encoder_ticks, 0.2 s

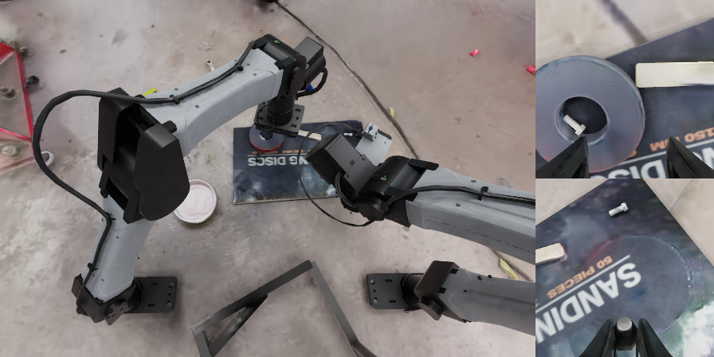R joints 46 83 44 -30 36 70, 272 -173 80, 62 -21 -76, -46 -88 -13, 16. L joints -43 138 125 -68 -4 -27, 378 -22 59, 15 -4 -99, -26 -96 0, 49. Camera 55 13 567, 35 -1 -94, -1 -100 1
2571,2993,2544,1702,2462,2839,16,1563,3622,3465,1271,2000,1740,49

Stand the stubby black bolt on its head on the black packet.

2573,2979,2478,1945,2606,2709,9,1563,3618,3465,1273,1999,1739,50
